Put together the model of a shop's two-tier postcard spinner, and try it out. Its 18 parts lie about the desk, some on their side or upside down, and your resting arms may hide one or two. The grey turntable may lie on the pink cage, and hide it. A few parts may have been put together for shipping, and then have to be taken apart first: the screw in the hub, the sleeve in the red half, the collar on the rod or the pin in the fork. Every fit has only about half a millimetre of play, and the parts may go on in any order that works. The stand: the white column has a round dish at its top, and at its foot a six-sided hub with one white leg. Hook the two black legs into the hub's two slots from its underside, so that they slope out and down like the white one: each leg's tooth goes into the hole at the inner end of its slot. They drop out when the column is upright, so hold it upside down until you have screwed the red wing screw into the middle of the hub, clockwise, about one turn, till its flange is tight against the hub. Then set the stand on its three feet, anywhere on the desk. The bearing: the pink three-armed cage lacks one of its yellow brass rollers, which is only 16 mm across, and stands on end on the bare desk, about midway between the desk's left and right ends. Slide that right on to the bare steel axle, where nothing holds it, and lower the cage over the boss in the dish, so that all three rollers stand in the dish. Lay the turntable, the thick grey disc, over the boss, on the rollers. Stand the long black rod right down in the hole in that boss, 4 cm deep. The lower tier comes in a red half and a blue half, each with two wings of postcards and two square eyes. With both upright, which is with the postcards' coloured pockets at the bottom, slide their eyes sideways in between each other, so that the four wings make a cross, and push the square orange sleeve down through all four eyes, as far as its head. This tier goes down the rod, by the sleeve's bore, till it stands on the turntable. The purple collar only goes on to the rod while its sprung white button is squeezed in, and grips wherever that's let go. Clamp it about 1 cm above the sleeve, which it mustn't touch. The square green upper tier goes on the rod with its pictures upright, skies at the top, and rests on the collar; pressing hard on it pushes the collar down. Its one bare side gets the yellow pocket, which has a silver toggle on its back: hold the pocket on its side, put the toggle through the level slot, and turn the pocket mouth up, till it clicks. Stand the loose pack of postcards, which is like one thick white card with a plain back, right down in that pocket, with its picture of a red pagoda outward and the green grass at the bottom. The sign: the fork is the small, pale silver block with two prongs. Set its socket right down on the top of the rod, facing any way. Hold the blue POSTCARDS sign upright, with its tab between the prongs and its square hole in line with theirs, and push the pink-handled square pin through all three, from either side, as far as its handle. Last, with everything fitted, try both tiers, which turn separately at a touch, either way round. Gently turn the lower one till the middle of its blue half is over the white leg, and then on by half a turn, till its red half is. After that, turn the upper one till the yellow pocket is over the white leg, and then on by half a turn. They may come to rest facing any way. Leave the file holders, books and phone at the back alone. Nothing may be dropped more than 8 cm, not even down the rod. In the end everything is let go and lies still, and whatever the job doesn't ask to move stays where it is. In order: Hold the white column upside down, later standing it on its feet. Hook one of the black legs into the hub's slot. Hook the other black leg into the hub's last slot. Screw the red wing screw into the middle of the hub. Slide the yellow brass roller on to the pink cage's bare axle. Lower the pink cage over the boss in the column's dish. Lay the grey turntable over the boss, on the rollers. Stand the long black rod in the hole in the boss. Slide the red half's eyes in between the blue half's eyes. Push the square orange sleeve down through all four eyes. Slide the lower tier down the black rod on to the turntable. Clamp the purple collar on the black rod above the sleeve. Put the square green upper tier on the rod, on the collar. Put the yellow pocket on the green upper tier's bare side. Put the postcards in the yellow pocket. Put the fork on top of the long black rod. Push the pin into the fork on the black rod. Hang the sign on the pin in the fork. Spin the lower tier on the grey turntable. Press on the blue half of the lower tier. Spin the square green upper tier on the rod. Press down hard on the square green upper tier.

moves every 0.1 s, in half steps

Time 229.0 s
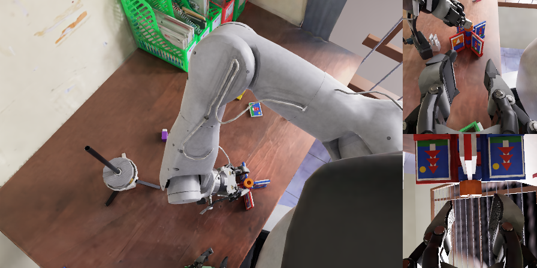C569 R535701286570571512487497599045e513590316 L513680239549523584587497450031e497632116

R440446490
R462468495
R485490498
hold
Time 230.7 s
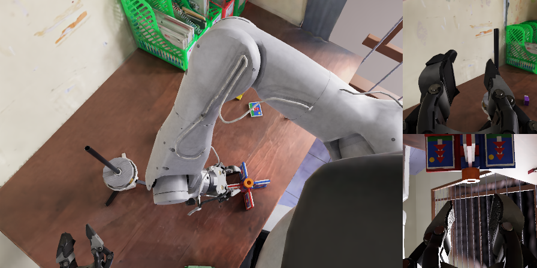C569 R528696285569572511487497599045e513586314 L441638253469473591593509535031e501648127

hold
hold
R493504500501502497500e495504491
R477518500e482512471
R456536501498502497500e471522450
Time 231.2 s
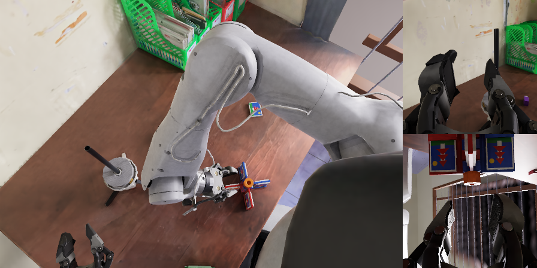C569 R525697284570571510488498599045e511587310 L441638253469473591593509535031e501648127

R443544500496500498500e467530436
R441542499e473530437
R457528498499496503500e482522455
R481514500e492510479
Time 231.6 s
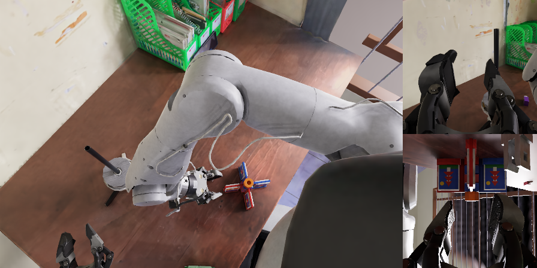C569 R516703284570571509487500599045e507591300 L441638253469472591593509535031e501648127

R497506502
R501504502
hold
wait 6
R508508502500502500491
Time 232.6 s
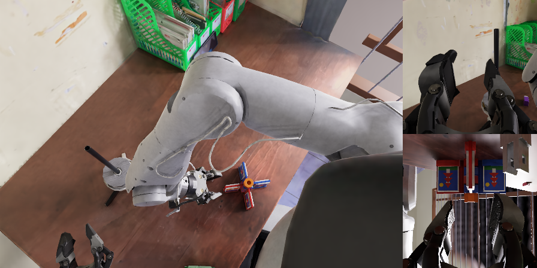C569 R516704284570571509487500599044e507592300 L441638253469472591593509535031e501648127

R515516502500502500491
R523520503502500499494
R524520501
R524520501
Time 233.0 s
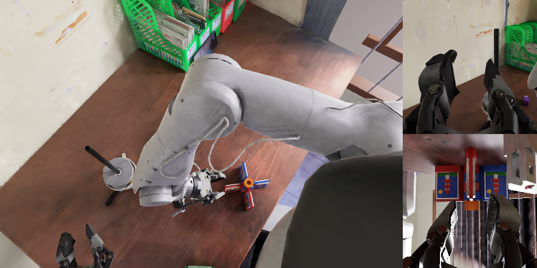C569 R519708284569571509487500599037e506594300 L441638253469472591593509535031e501648127

R525520503
R525520503
R525520503
R518514503
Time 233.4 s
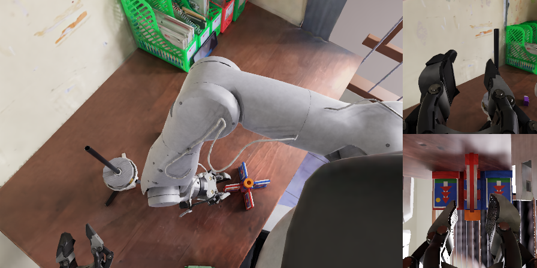C569 R523712284569571509487500599037e506596301 L441638253469472591593509535031e501648127

R519514505
R521518504
R519516505
R515512502
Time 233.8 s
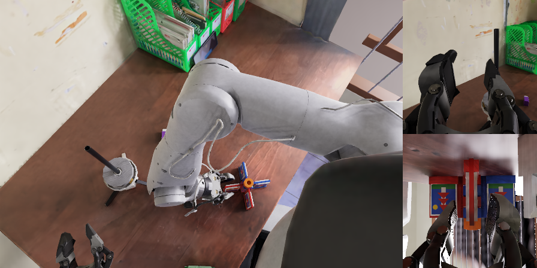C569 R526715285569571509487500599037e506598302 L441638253469472591593509535031e501648127

R513510502
R511506503
R508504502
R504502502500500500463
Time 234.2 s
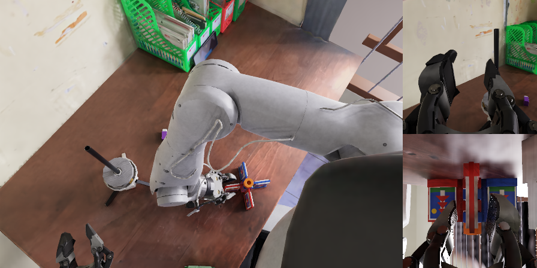C569 R528717285569571509487500599030e506599302 L441638253469472591593509535031e501648127

R504500502500500500463
R503500501500500500477
R501500502500500500488
R501500502500500500488
R501500502500500500488
R501452502
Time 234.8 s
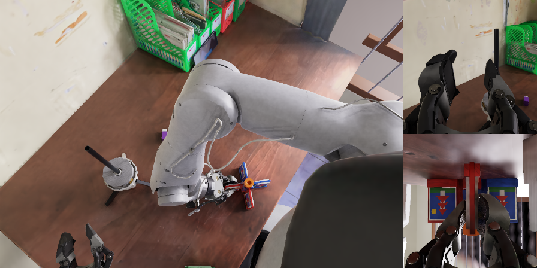C569 R529716285570571509487500599013e507598302 L441638253469472591593509535031e501648127

R500404500
R494426499e511430498
R493472500e503472493
R498496501
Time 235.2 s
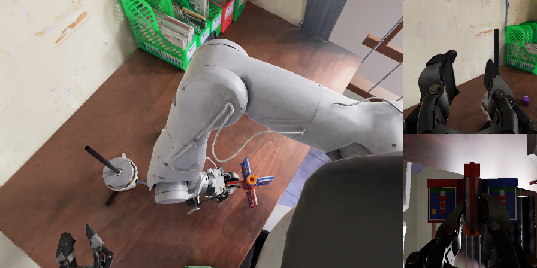C569 R528705285569571509487500599013e508587303 L441638253469472591593509535031e501648127

hold
hold
R500454500
R500412500
R494390499
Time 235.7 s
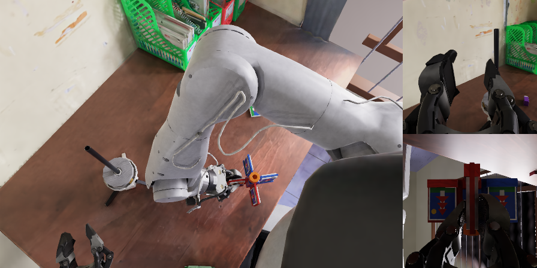C569 R529694285570571509487500599013e511579303 L441638253469472591593509535031e501648127

R493390500
R496390500
R496392500
R494434499
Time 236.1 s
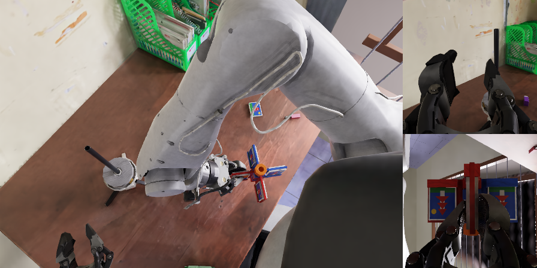C569 R528674285570571509487499599013e519564304 L441638253469472591593509535031e501648127

R494478499e511480491
hold
hold
R501502490496502500490e500500504
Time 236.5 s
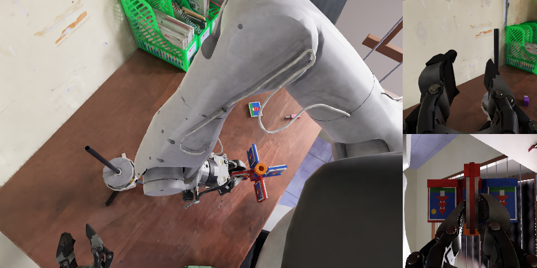C569 R528672285570571509488500599013e521561304 L441638253469472591593509535031e501648127

R501506460480508505490e507502519
R498506417458516512490e518502541
R489496375438526517490e528504560
R469472343424538525490e539508575
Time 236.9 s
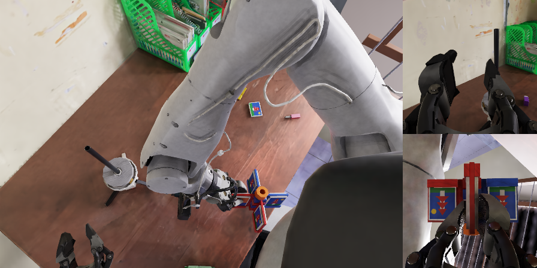C569 R526672265560575474500533594013e525562312 L441638253469472591593509535031e501648127

R446438324416550531490e550512585
R417392323410560534490e557518589
R390348347410570534490e566524588
R370310385410578529487e571528585
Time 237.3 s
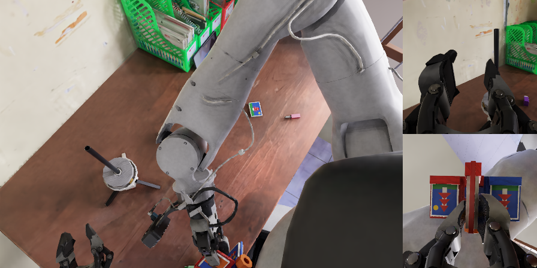C569 R506648231516548414520584551013e536566329 L441638253469472591593509535031e501648127

R369294435416578524488e573534577
R366302493426578517488e572536568
R383320535436572511488e570534556
R408354557447562505490e561532545
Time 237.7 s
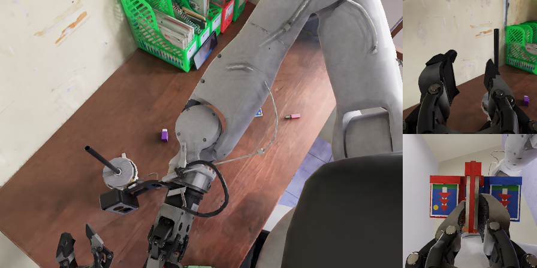C569 R480611231462500407522597491013e549572341 L441638253469472591593509535031e501648127

R435392559460546504490e547526530
R464436541475526501490e528516518
R487474517489510502490e511506507
R498492504
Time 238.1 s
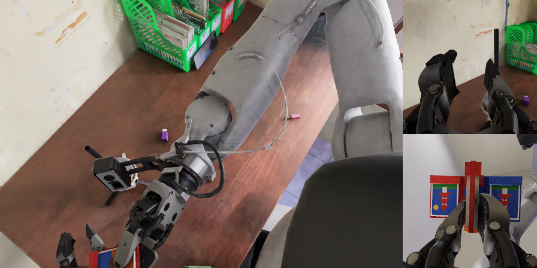C569 R473599238448486416518595473013e554575345 L441638253469472591593509535031e501648127

hold
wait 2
R495496503499502498490e500500500
R481490507496508498490e498504501
R463482513493516497490e496508500
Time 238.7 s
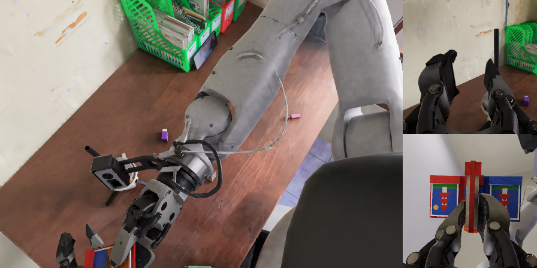C569 R471598239444486418518594471013e554575345 L441638253469472591593509535031e501648127

R447474521490522495490e492512502
R433468532488528491490e489514502
R423464543484532489490e488518503
R418464553480536486490e486522504
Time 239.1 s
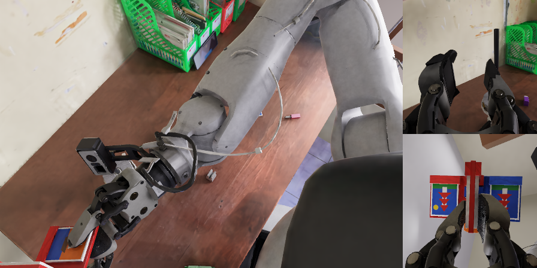C569 R457592246427484434518589459013e552578345 L441638253469472591593509535031e501648127

R415466564477540481490e483526503
R418472574474542476490e486528504
R425480581472544473490e486530504
R434492587469544469490e485532502
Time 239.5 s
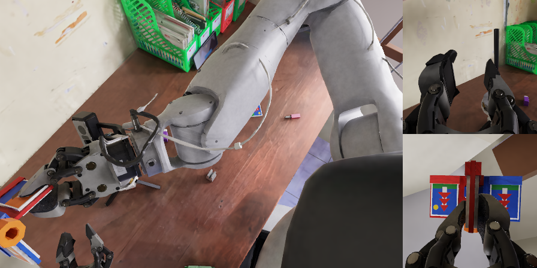C569 R440589263408490463517576438013e549584346 L441638253469472591593509535031e501648127

R446506587469542465490e486532504
R458518589466540460490e488534503
R473528582465536458490e490534504
R488540573464532456490e492534502
